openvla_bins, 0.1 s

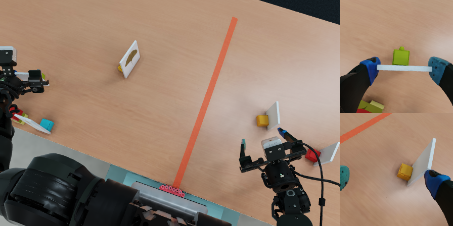R 248 65 814, -14 -72 68, 94 -31 -13, 91. L -406 -112 860, -3 -44 90, 100 -1 3, 59. Camera 915, 0 -28 -96

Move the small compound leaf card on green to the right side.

119 127 128 132 130 117 254 138 128 123 135 128 140 144
